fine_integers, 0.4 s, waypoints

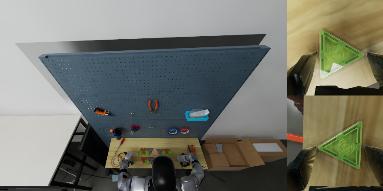R 218 -246 15, -5 26 -96, 99 16 -1, 70. L 211 269 13, 36 -16 -92, -39 -92 1, 71. Camera -51 79 1237, 69 5 -73, 3 -100 -4
21754,-24594,1478,-19002,-22207,-2499,6961,21108,26899,1329,29329,-5841,5929,7063

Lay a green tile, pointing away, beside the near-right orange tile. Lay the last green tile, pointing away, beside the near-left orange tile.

21735,-24589,1461,-18988,-22216,-2487,5274,21218,26812,1341,29325,-5839,5938,5274
